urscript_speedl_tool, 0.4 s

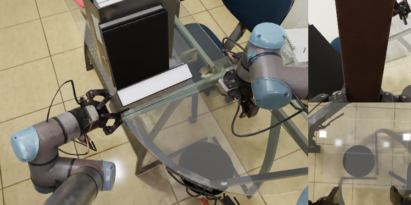R 257 762 450, 0 100 -1, -41 1 91, 87. L -105 718 433, 67 40 63, 44 47 -77, 48. Camera 871, -1 86 52, 100 1 0

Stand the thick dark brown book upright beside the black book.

speedl(in_tool([0.000, 0.000, 0.000, 0.00, 0.00, 0.00]), a=5) # right
rq_move(0) # right
speedl(in_tool([-0.011, -0.056, 0.010, -0.10, -0.01, -0.19]), a=5) # left
rq_move(232) # left
